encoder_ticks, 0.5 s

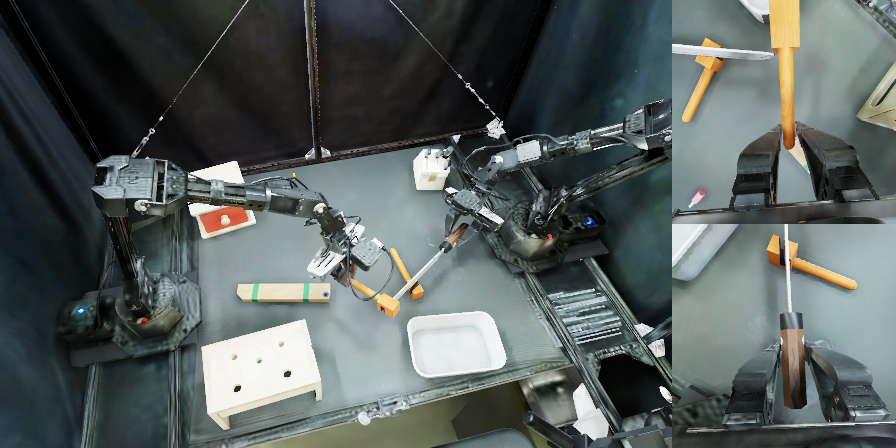R joints -37 -31 70 48 47 -100, 10 -261 65, -31 49 -82, 85 53 0, 24. L joints 0 11 11 -21 54 60, -61 27 101, -30 -23 -93, -63 78 1, 14. Camera -510 150 905, 60 -13 -79, -22 -97 -1
1628,1694,2846,2593,2579,906,24,2042,2177,2172,1811,2657,2728,14

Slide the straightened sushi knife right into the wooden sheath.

1628,1694,2846,2593,2579,906,8,2033,2234,2165,1745,2704,3013,0
